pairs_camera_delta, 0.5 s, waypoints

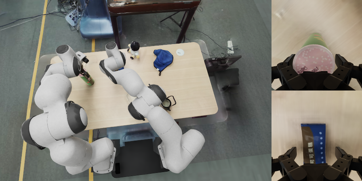R -163 -195 1269, 0 31 95, 14 94 -30, 85. L -394 -120 1093, 0 32 95, 83 52 -18, 85. Camera 1175, 0 -31 -95

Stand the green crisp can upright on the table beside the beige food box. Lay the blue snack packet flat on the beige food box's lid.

R: position x=-1 y=+0 z=+4 rotation rx=-0.2 ry=-0.5 rz=-0.7 grip=+1 | L: position x=+0 y=-4 z=+5 rotation rx=+0.4 ry=-0.2 rz=-0.1 grip=+1
